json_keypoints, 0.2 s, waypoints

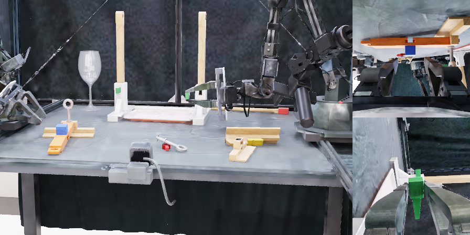R 82 -73 97, -1 100 -9, 5 9 99, 17. L -163 283 70, 18 -85 -50, 98 14 12, 47. Camera -1398 -212 321, 97 12 -19, 12 -99 1
{"right": {"points": [83.4, -192.2, 107.2, 81.5, -74.3, 78.5, 83.5, -71.1, 115.3]}, "left": {"points": [-184.3, 384.3, 130.0, -129.6, 287.4, 74.0, -195.6, 278.2, 65.6]}}

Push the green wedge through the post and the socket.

{"right": {"points": [94.9, -209.7, 95.2, 98.3, -90.2, 81.2, 98.8, -89.5, 101.2]}, "left": {"points": [-184.4, 384.3, 130.1, -129.1, 287.5, 74.0, -196.3, 278.1, 65.7]}}
